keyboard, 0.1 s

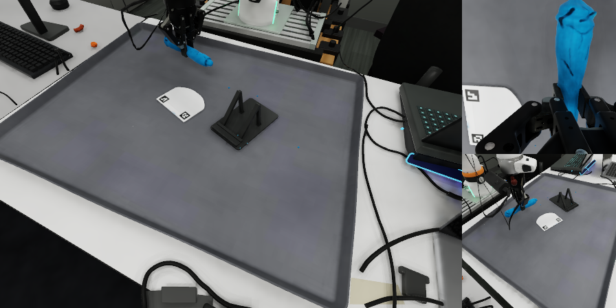R -114 345 583, 0 100 -2, 66 2 75, 21. Camera 414, 2 83 56, 100 -2 0

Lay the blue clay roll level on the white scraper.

> d1 r2 s13 x21
